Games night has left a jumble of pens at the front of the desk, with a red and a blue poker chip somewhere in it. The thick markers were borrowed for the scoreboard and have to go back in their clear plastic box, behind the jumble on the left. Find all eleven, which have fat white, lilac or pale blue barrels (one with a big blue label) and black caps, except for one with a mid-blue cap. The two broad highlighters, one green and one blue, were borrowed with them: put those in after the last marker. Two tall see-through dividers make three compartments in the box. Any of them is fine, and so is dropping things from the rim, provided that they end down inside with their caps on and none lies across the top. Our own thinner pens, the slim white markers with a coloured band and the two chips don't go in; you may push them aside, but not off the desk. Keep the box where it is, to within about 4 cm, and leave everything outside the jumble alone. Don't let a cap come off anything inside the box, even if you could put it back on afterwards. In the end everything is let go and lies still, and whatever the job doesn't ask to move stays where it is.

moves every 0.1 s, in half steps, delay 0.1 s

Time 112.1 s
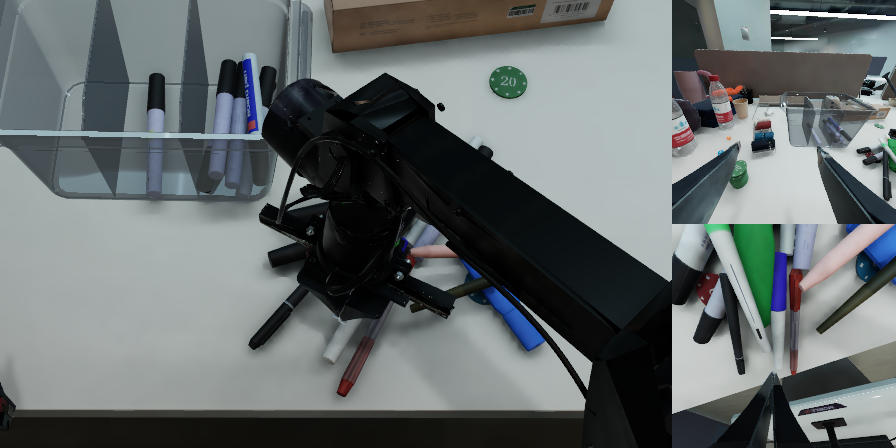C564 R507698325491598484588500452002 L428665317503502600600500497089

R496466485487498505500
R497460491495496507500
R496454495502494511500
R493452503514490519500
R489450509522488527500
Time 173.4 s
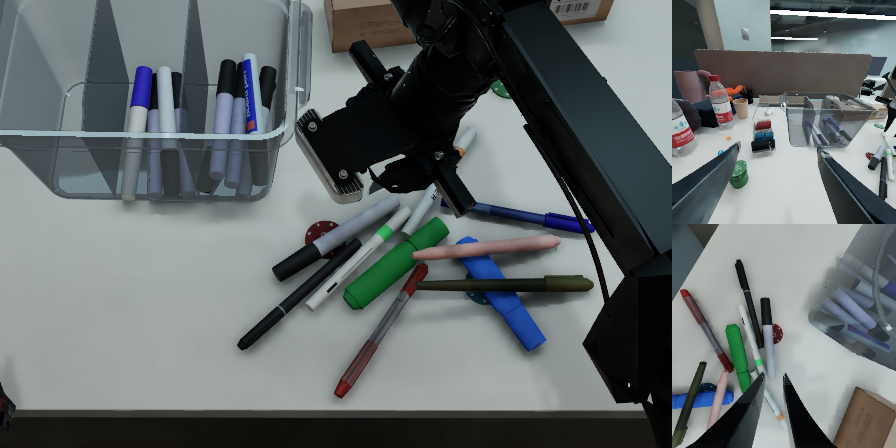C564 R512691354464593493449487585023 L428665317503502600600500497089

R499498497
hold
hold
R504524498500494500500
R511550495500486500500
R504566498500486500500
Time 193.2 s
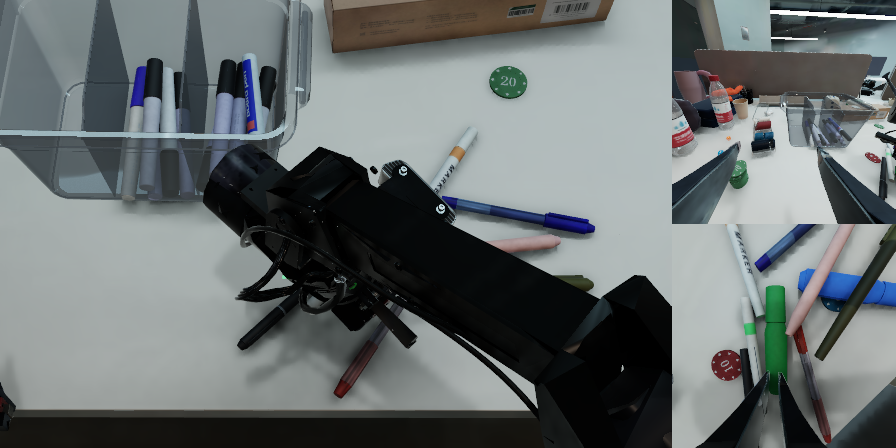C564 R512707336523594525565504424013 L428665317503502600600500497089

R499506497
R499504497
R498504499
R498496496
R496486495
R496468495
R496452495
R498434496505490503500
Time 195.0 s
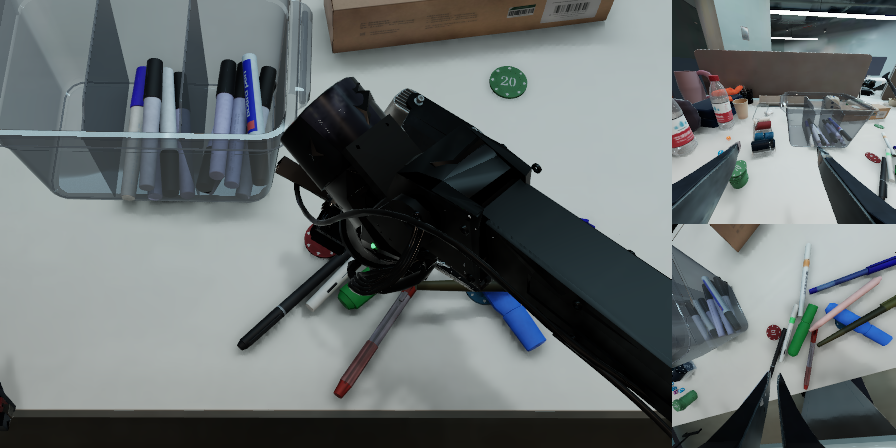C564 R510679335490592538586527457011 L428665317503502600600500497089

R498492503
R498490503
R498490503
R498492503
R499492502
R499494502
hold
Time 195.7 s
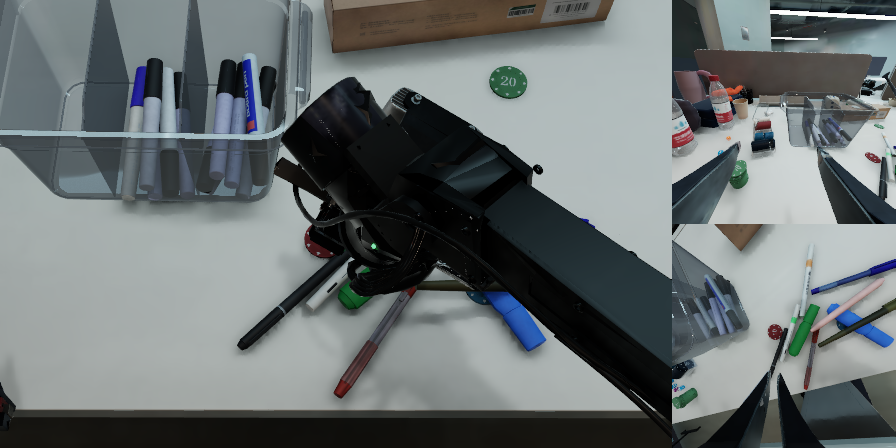C564 R510678335489592538587528458011 L428665317503502600600500497089

hold
hold
hold
R508528506495508489522
R516554508489514480523
R522578507485518473513
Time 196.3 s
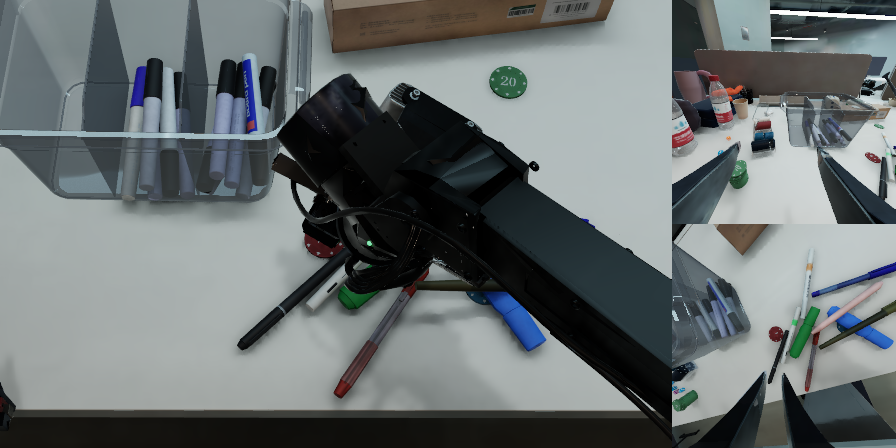C564 R510680337492592539586526457026 L428665317503502600600500497089

R527582504483520472500
R526576508488520472500
R526576508488518472500
R525576510489514480500
R527576511493510488500
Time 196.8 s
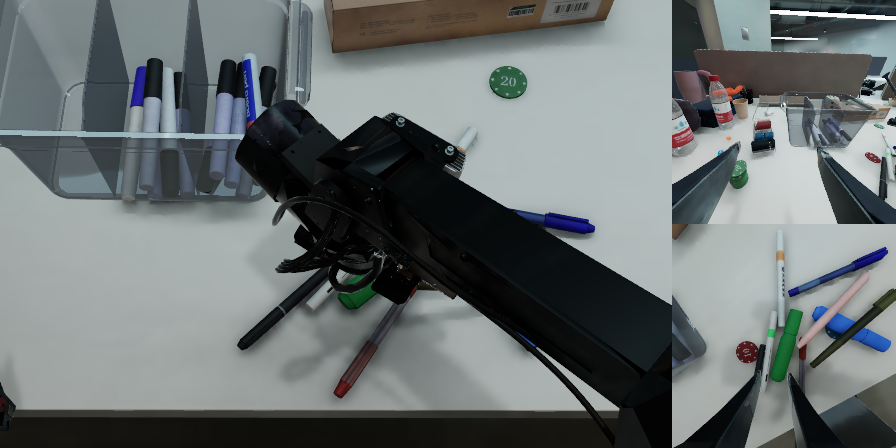C564 R514697339515595529583504445033 L428665317503502600600500497089

R521560512496506495500
R517548511
R512532508
R509526501
R508518498
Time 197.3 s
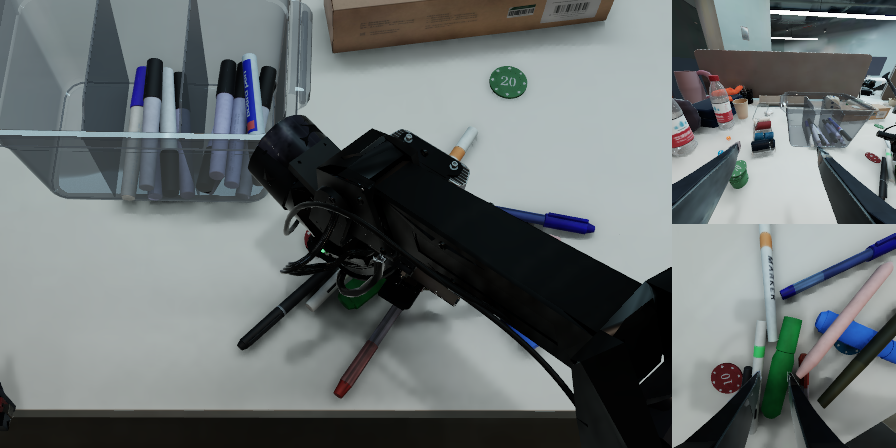C564 R517707342518595527581501442033 L428665317503502600600500497089

R508514496
R508512496498500496478
R508512496498500496478
R506512495497500498487
R505514493
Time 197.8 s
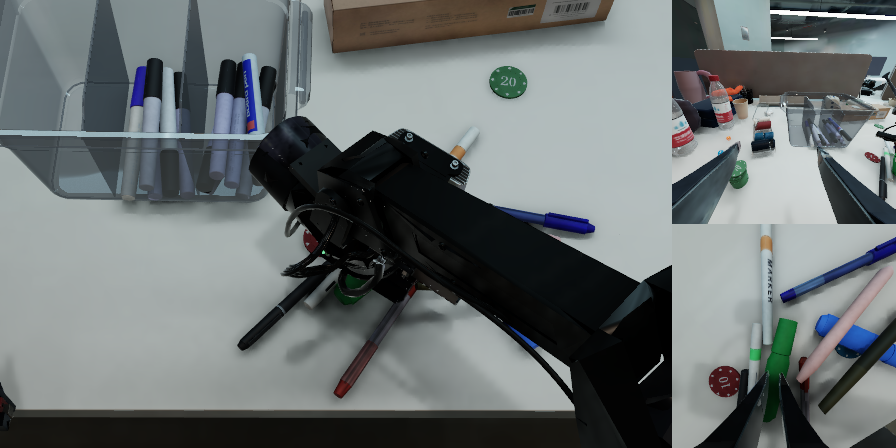C564 R517707343519594528581501442014 L428665317503502600600500497089

R503514492
R503514492
R501504491
R501496491
R502478489
R503462488
R507444483
R509432480
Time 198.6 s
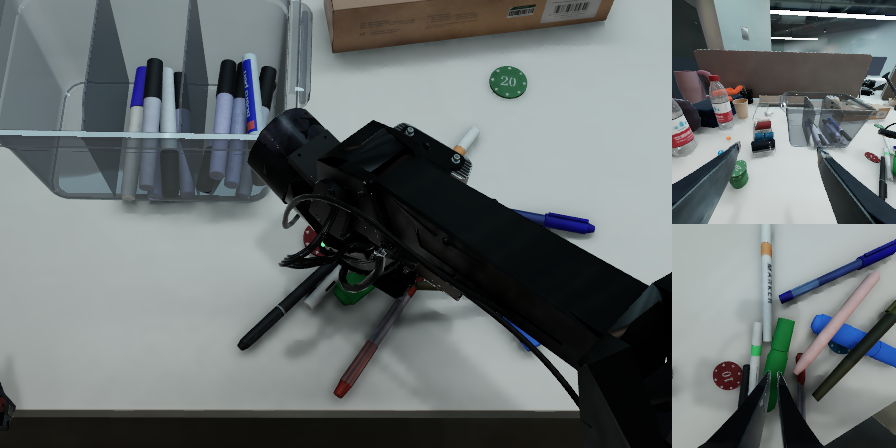C564 R517703342519594527582500442012 L428665317503502600600500497089

R518430474
R525434471
R528436470
R528438470
R528436470
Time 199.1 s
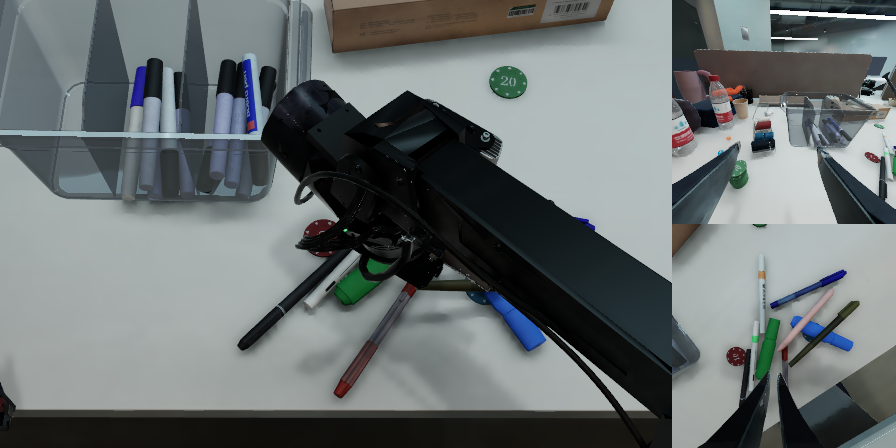C564 R521688337519594527582500443012 L428665317503502600600500497089

R528436470
R519460479
R512486486
R506500492
R505502493
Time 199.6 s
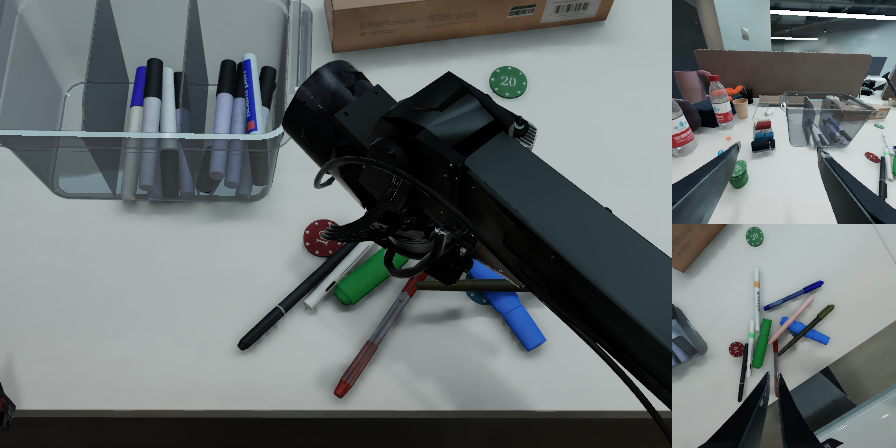C564 R524678334519594527582500442012 L428665317503502600600500497089

R505500493
R503500495
R503500495
hold
hold
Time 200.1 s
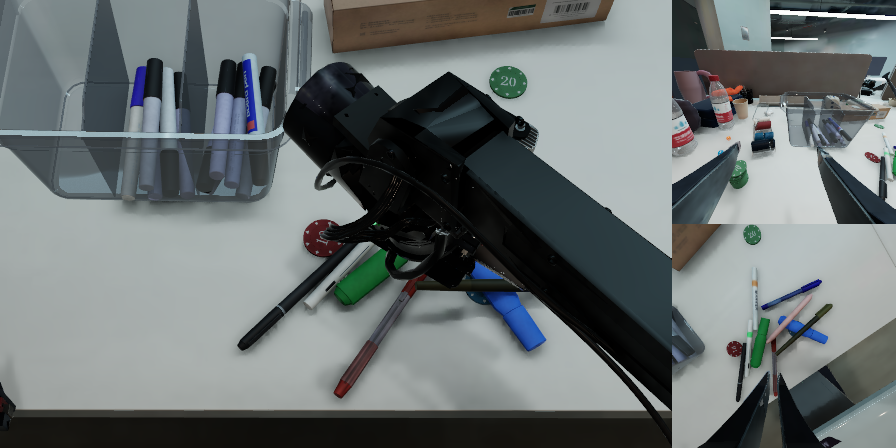C564 R525678333519594526582499442012 L428665317503502600600500497089

hold
hold
R492520509504510505517
R482542519507520507517
R474554528510524510510
R472560530512526511500
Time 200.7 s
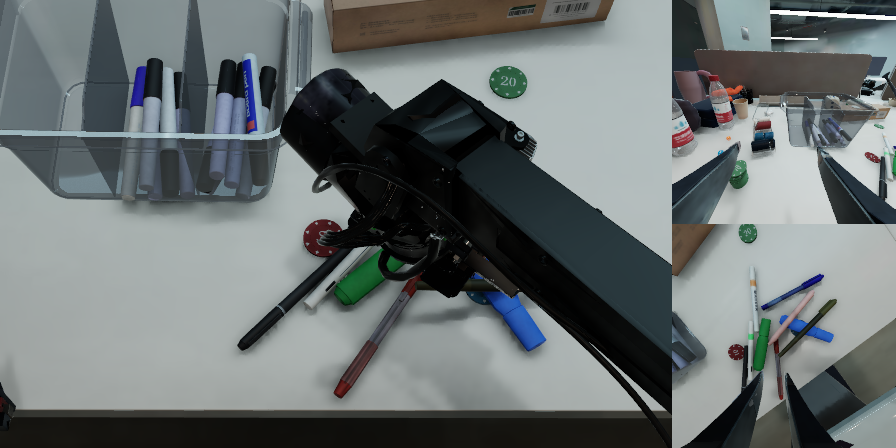C564 R523682334519594527577503436027 L428665317503502600600500497089

R472558527512524511500
R471558529512524511500
R472560527508516506500
R476560525506508502500
R490560522
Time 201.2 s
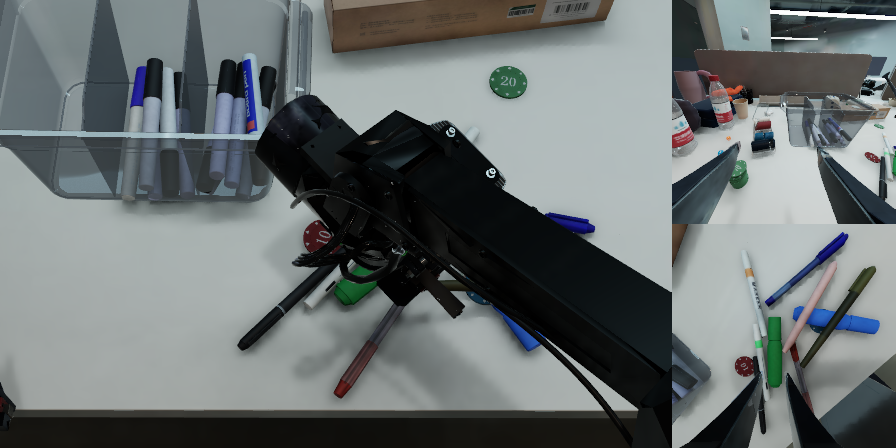C564 R517696339517594529565512425028 L428665317503502600600500497089

R500562524
R506552523
R507540522
R504524515
R500518510
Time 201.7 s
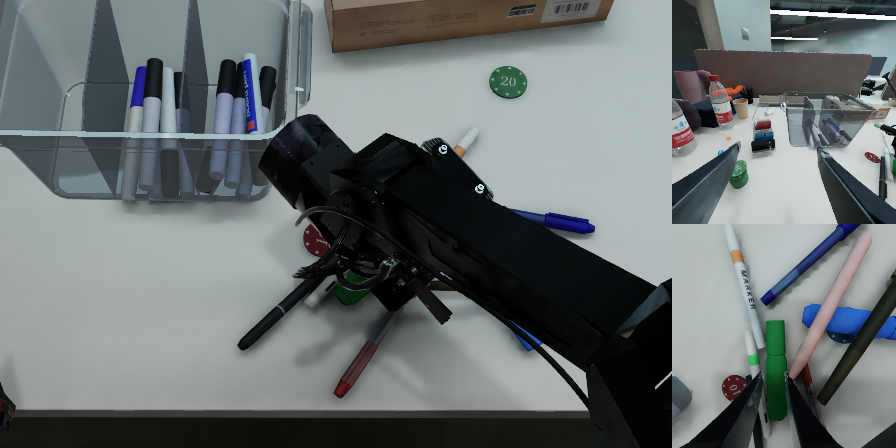C564 R518707343517594530564513424028 L428665317503502600600500497089

R501512506
R502508504
R502506504501500498483
R502506504501500498483
R499506504501500498490
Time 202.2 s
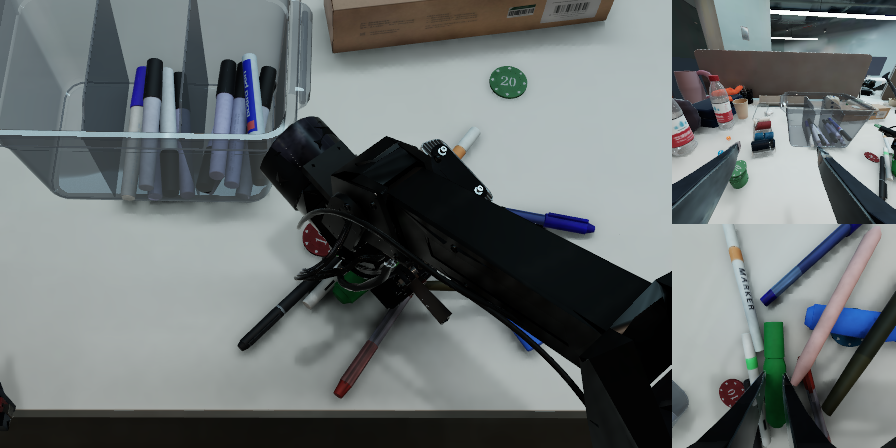C564 R518708344516594531564513424020 L428665317503502600600500497089

R501506503501498498494
R501506503501498498494
R501506503501500498494
R500498500498500499504
R498488499
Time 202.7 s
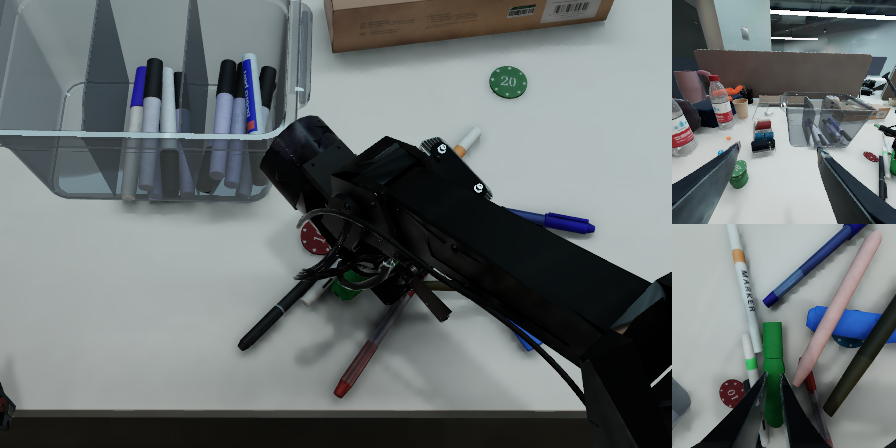C564 R518708344517594531564514425017 L428665317503502600600500497089

R499472494
R499456494
R502438489
R506426485
R513424477502500501514
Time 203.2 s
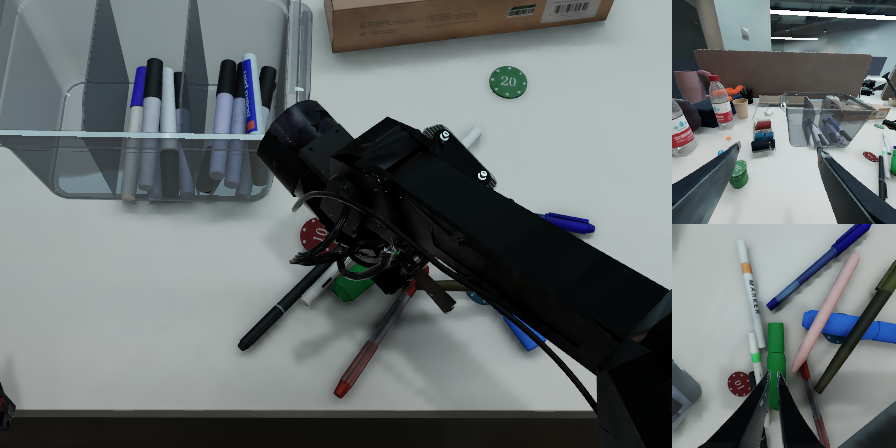C564 R518701343518594530565512425012 L428665317503502600600500497089

R500500500
R500500500500500500494
R500500500500500500487
R502484497500500500492
R500486500
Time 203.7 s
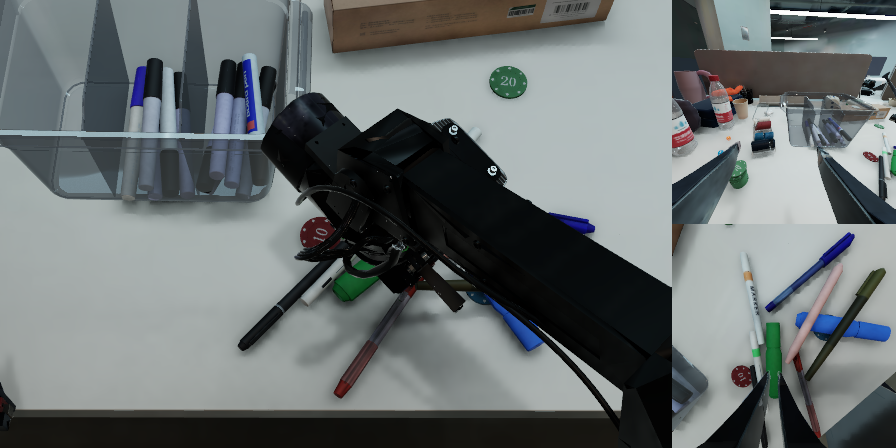C564 R519697342518594530565512425012 L428665317503502600600500497089

R500490500
R500490500
R500490500
R500492500
R500494500
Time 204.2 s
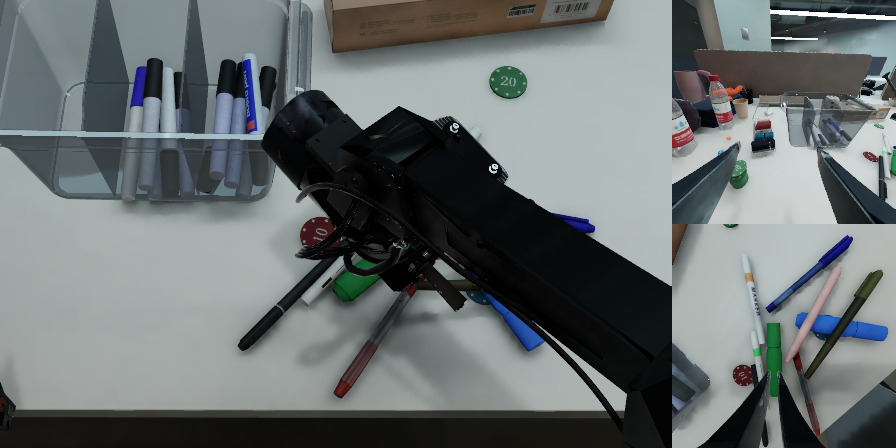C564 R519696342518594530565512425012 L428665317503502600600500497089

hold
hold
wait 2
R498482489500500500517
R493466478501500498517
R494472481501500498510
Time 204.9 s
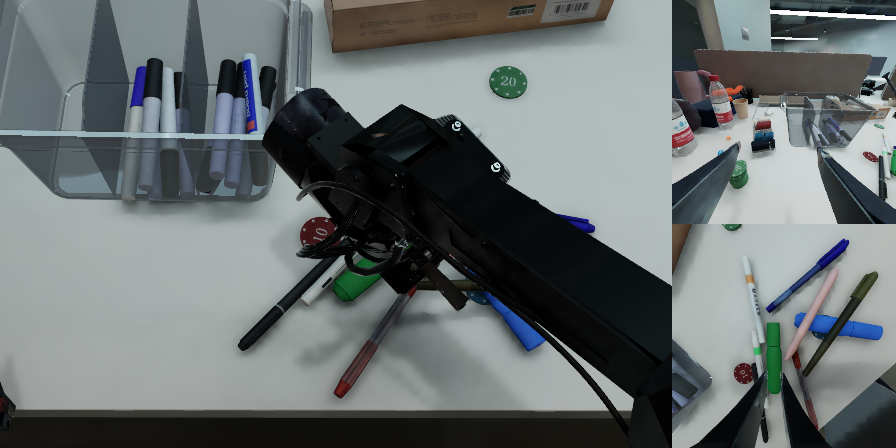C564 R519694341517594530565512425023 L428665317503502600600500497089

R498488492
hold
hold
hold
hold
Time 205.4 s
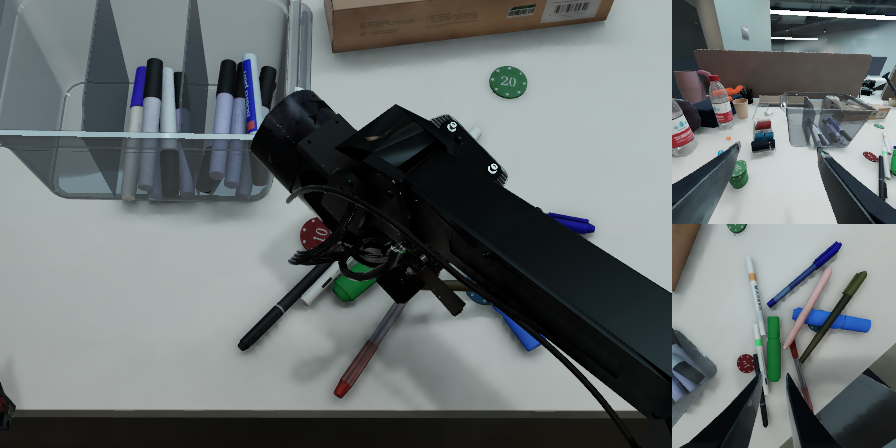C564 R518691339517594531565512425028 L428665317503502600600500497089

hold
hold
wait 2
R479510485
R456518472
R446536473
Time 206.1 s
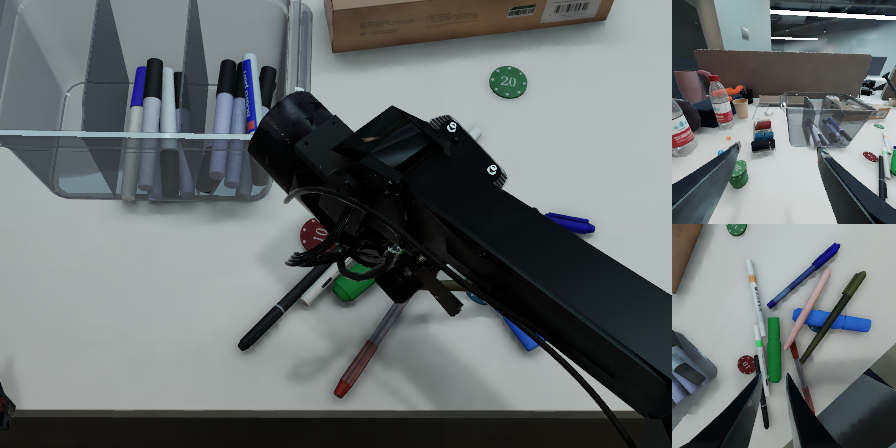C564 R516692338518593531564513425028 L428665317503502600600500497089

R452550485
R475562505
R490564518
R499554519
R503544517
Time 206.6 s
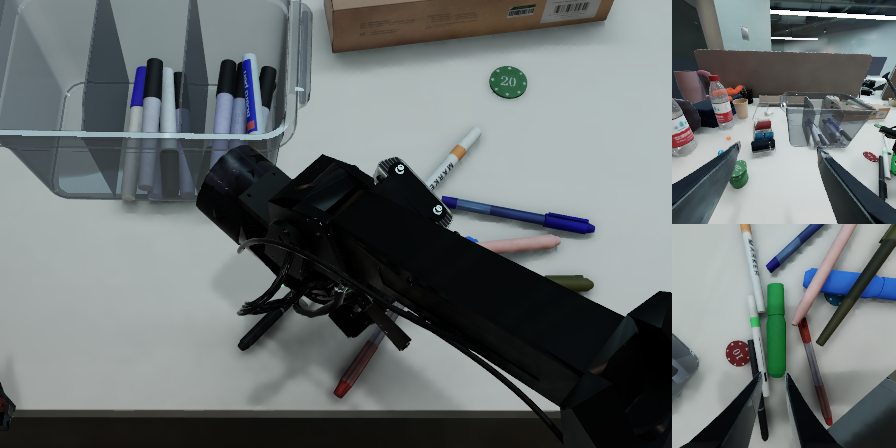C564 R509704336518593530564512424028 L428665317503502600600500497089

R502526511
R501518506
R499510502
R500508500
R500506500500498500483
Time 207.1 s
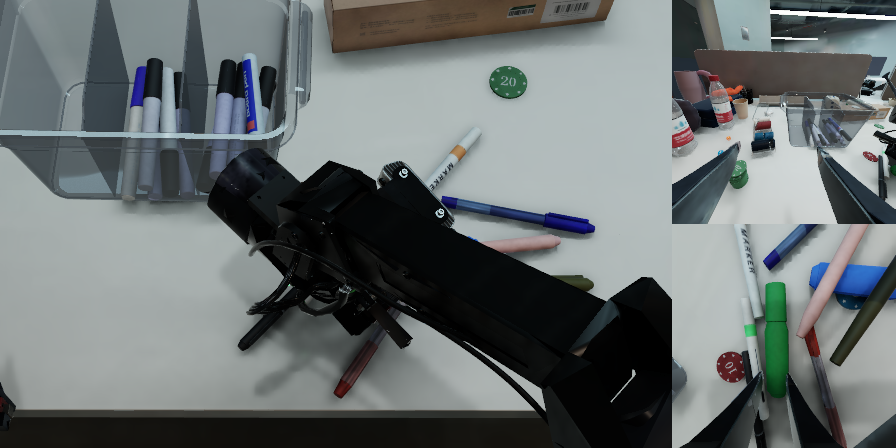C564 R510708338518593531564513424028 L428665317503502600600500497089

R500506500500498500483
R500504500500498500490
R500504500500498500491
R500504500500498500491
R499496497
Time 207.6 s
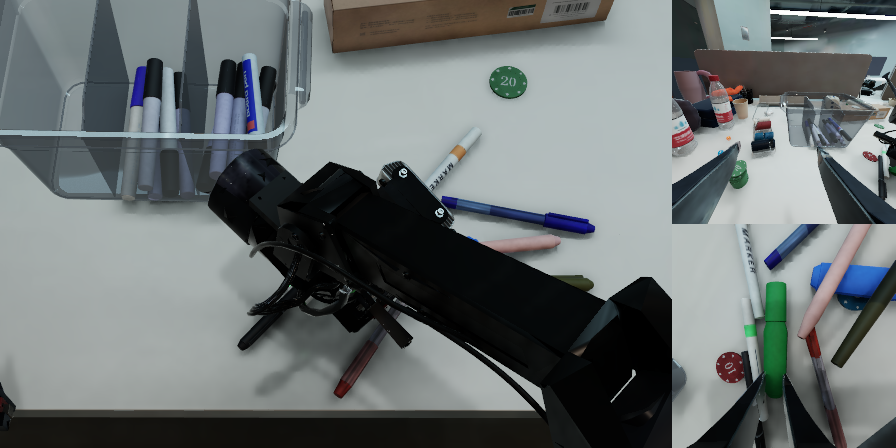C564 R510708339518593531564513425022 L428665317503502600600500497089

R499486497
R498468496
R497452493
R495432494503490507490
R496424492504482512490
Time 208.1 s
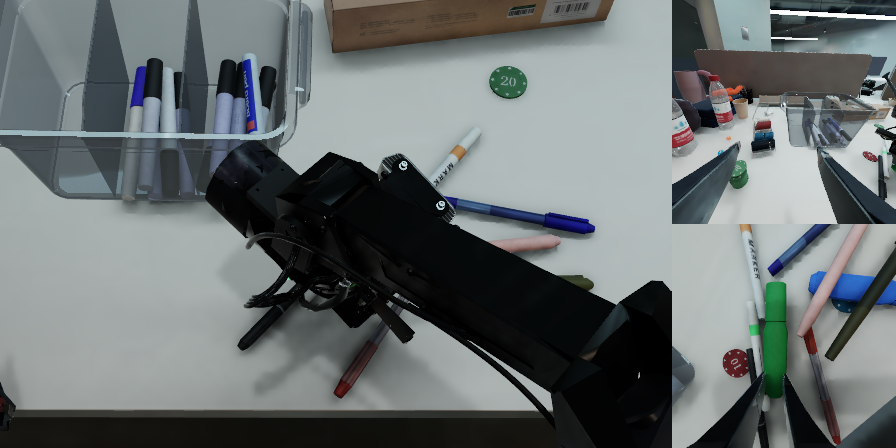C564 R510704338518593531565513425022 L428665317503502600600500497089

R495424494506472516490
R494432498506468519490
R490434500510464521490
R491434503509462523490
R489434502510462524490
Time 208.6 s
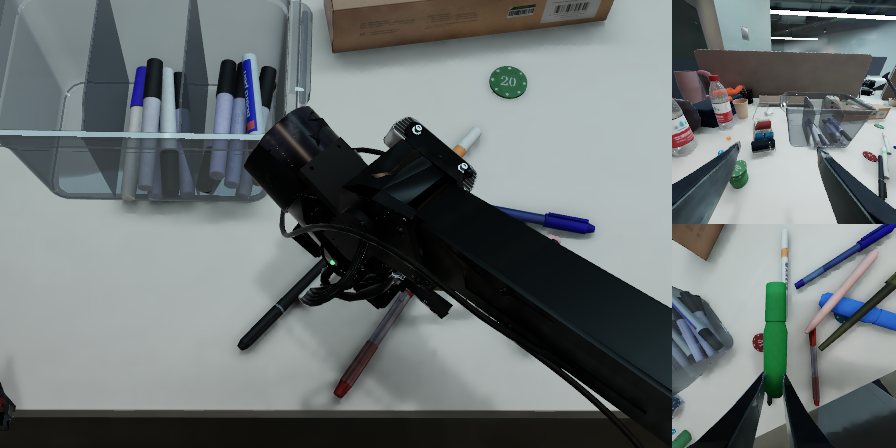C564 R510688337499592538577525442022 L428665317503502600600500497089

R487434501510462524490
R488456499507474514490
R488478499504486508490
R491494496499494504490
R492494497
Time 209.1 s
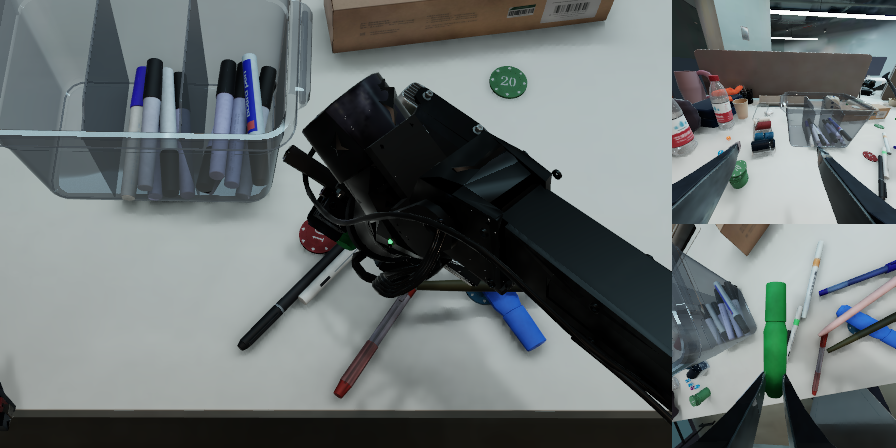C564 R509679338482590541583536458022 L428665317503502600600500497089

R493492500
R494492501
R494492501
R496492502
R496494502
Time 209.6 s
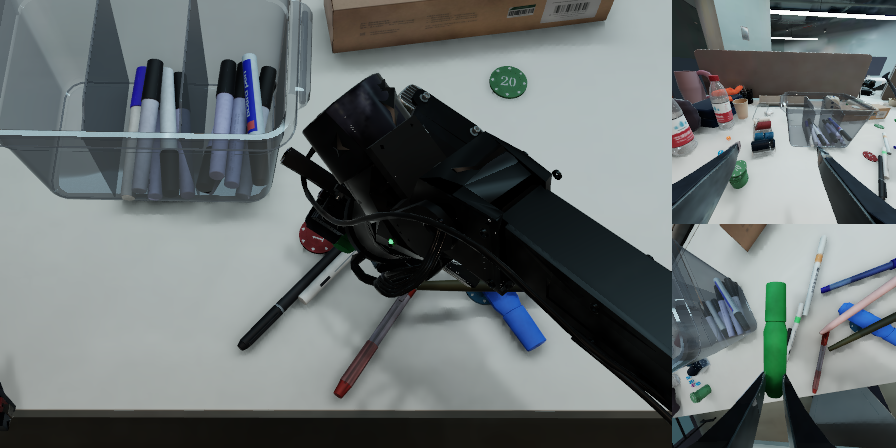C564 R508679337480590540583537458022 L428665317503502600600500497089

R497496501
hold
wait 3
R490484508502496501490
R481470514505492503490
R472460520505488506490
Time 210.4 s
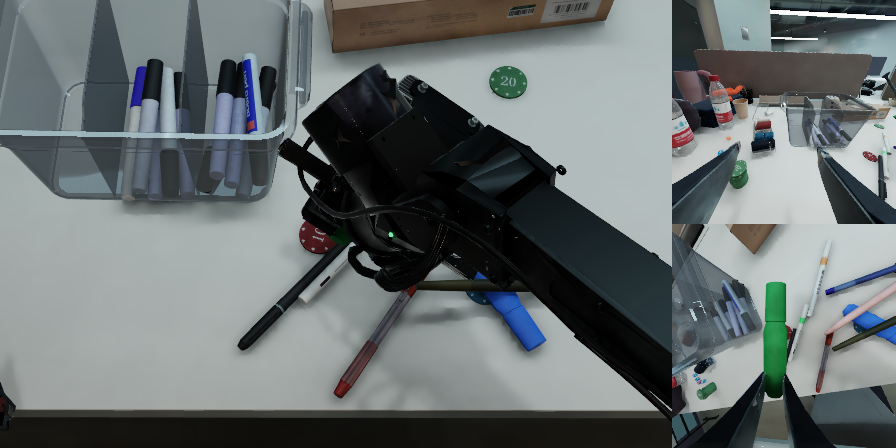C564 R507675339478588542583540460022 L428665317503502600600500497089

R468462519504486505490
R461462522504482505490
R460462523505480506490
R456470526507478507490
R452474528507476507490
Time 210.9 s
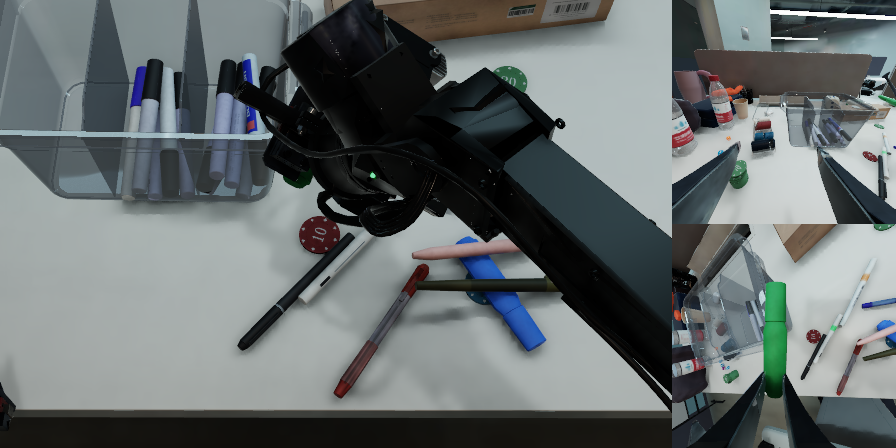C564 R497663345466583544583548474021 L428665317503502600600500497089

R447482532509474511490
R445488535511472512490
R440494539513470513490
R436498541513468516490
R434504540513468516490
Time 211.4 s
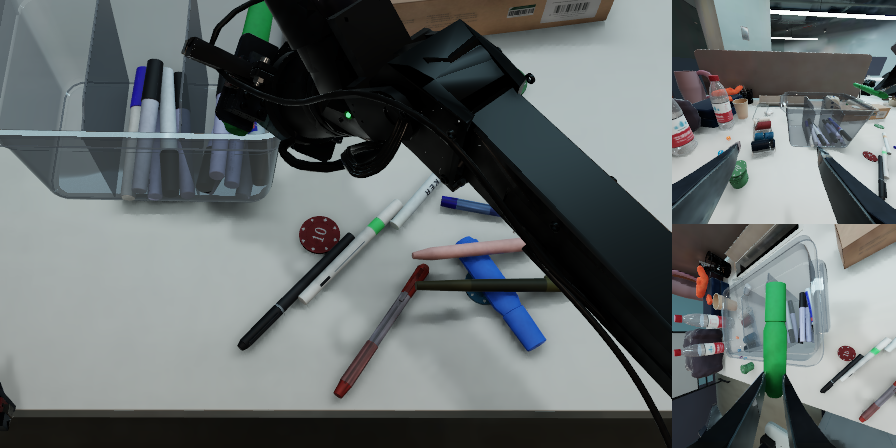C564 R485659354449575542581558495021 L428665317503502600600500497089

R434508540513470516490
R438514538513474513490
R444516532511478512490
R458512522509484508490
R466512518505488506490
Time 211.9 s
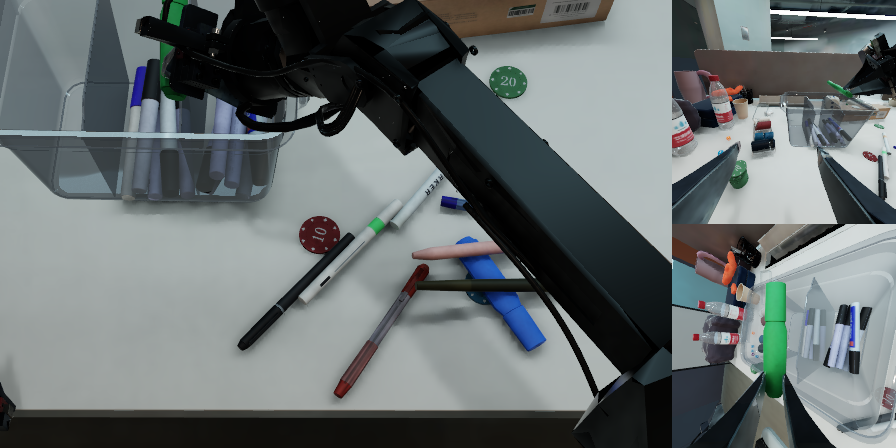C564 R472661362434565537574566515021 L428665317503502600600500497089

R470512516504490505490
R473516515502492504490
R478516511502494504490
R483514508501494503490
R483508508503494502490
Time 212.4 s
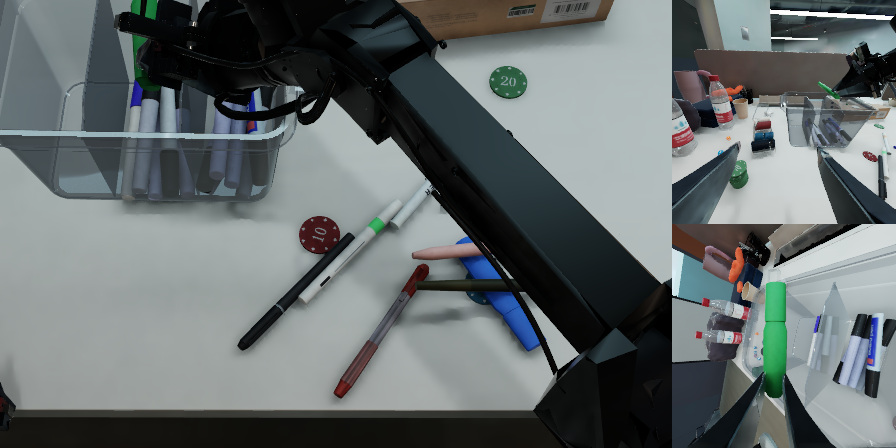C564 R467663366430562536571568521021 L428665317503502600600500497089

R487508505
R488512504
R487514505
R486514503499496502490
R491514499497496501517
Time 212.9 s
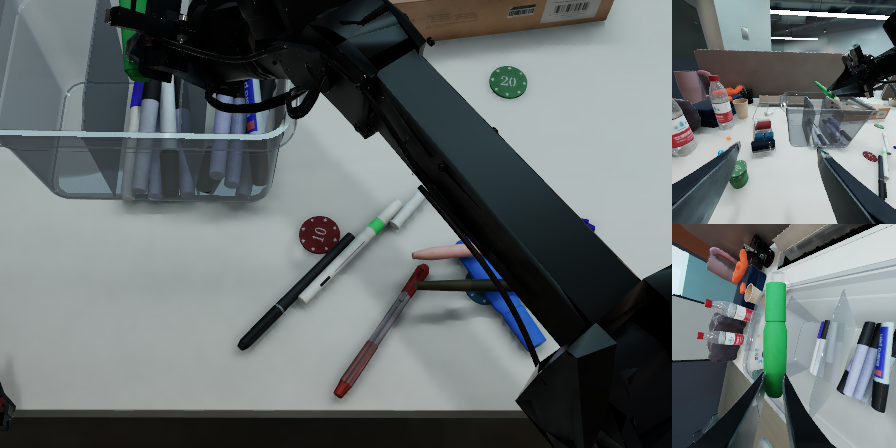C564 R465664368429560536569568523021 L428665317503502600600500497089

R492510497497496501517
R495508497500498500512
R496510495
R497508498
R496496499
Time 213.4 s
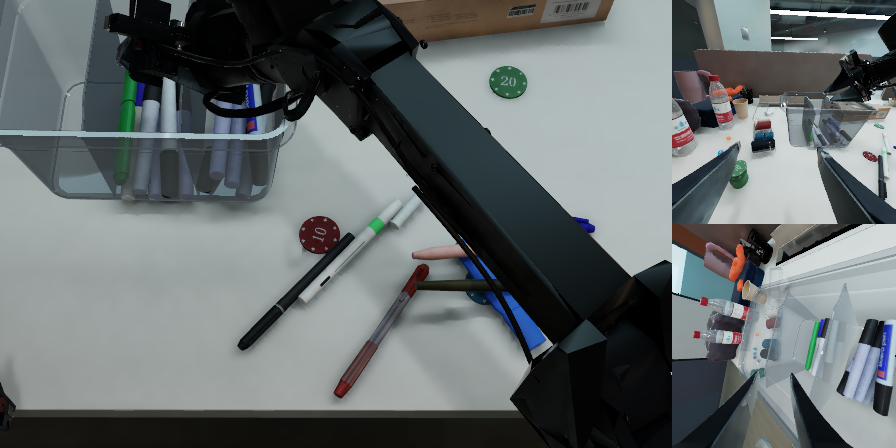C564 R464666368429561534569568523037 L428665317503502600600500497089

R497496498
R497504498
R498504499
hold
hold
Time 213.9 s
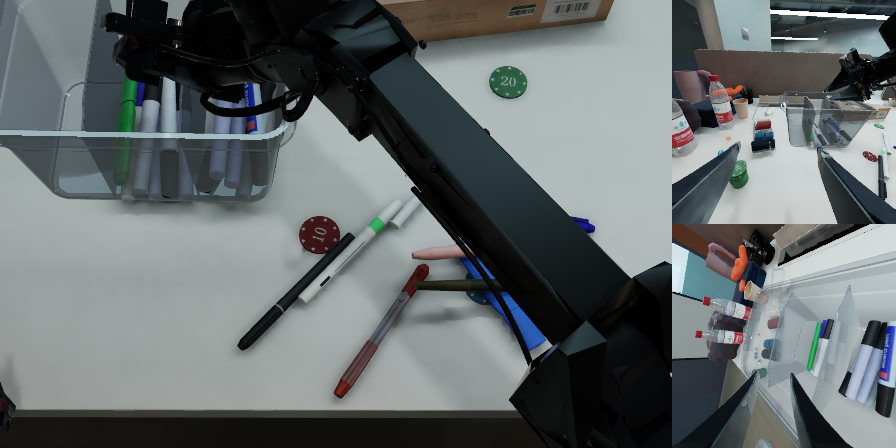C564 R464665368428560535569568524037 L428665317503502600600500497089

R514496493499498497500
R529492486
R549484475502498494500
R558472472506498495500
R564474474506498495500
R565482472506498495500
